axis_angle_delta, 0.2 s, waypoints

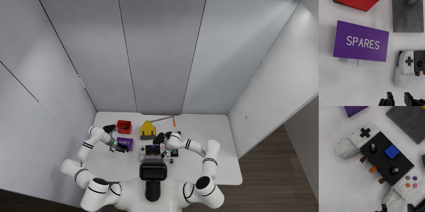R 314 -79 94, 8 12 -99, 78 -63 -1, 40. L 318 202 154, 0 -37 -93, -1 -93 37, 24. Camera -121 -16 1337, 57 -2 -82, -1 -100 1

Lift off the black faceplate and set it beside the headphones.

right position: 2.3 6.8 1.0; rotation: -0.01 -0.03 -1.00 36.3; gripper: 3.6
left position: 0.0 0.0 0.0; rotation: -0.43 0.07 0.90 0.3; gripper: 2.3
